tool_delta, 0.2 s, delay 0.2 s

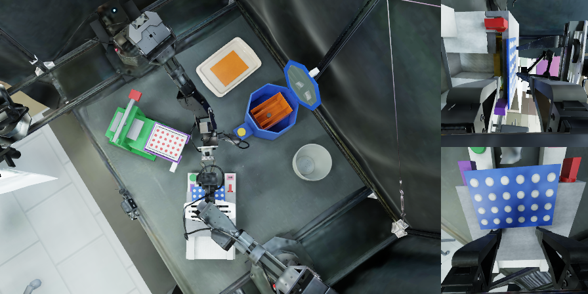R -19 1156 -29, -1 100 0, 100 1 -2, 50. L -25 1156 74, 10 13 -99, 1 -99 -13, 36. Camera 1283, 1 99 16, 100 -1 0

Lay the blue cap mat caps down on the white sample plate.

R505501502499500501501 L494493515501502499501
